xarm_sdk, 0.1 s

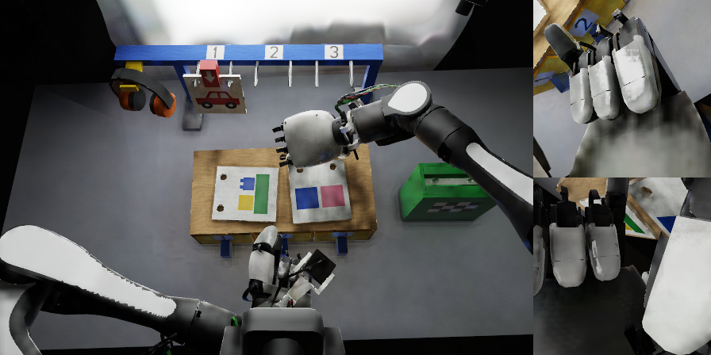R 483 -47 105, -15 0 -99, 6 -100 -1, 47, tips 39 111 70, 42 38 76, 26 76 4, 40 74 -8, 53 73 -26. L 307 31 141, 86 46 -21, -9 -26 -96, 27, tips 36 -100 70, 36 -46 72, 20 -73 12, 33 -72 -2, 47 -71 -16. Camera 145 -4 862, 35 6 -93, -1 -100 -7
right.set_servo_cartesian([482.5, -47.5, 105.3, -179.5, 8.3, 3.5])
right.set_gripper_position(419)
right.move_thumb(38.5, 111.2, 70.4)
right.move_index(42.4, 38.2, 76.3)
right.move_middle(26.1, 75.8, 4.2)
right.move_ring(39.7, 73.6, -8.2)
right.move_little(53.1, 73.2, -25.9)
left.set_servo_cartesian([306.8, 31.5, 140.7, -102.1, -10.6, -59.7])
left.set_gripper_position(243)
left.move_thumb(36.4, -99.7, 70.4)
left.move_index(36.0, -46.5, 72.5)
left.move_middle(19.9, -72.7, 11.9)
left.move_ring(33.2, -71.7, -2.1)
left.move_little(47.3, -71.2, -15.5)

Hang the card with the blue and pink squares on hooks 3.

right.set_servo_cartesian([482.6, -47.3, 102.0, -179.8, 8.1, 3.4])
right.set_gripper_position(469)
right.move_thumb(38.6, 110.7, 70.3)
right.move_index(42.5, 38.8, 76.2)
left.set_servo_cartesian([293.2, 27.4, 136.0, -100.0, -7.5, -65.4])
left.set_gripper_position(216)
left.move_thumb(36.4, -100.1, 70.5)
left.move_index(35.9, -46.3, 72.5)
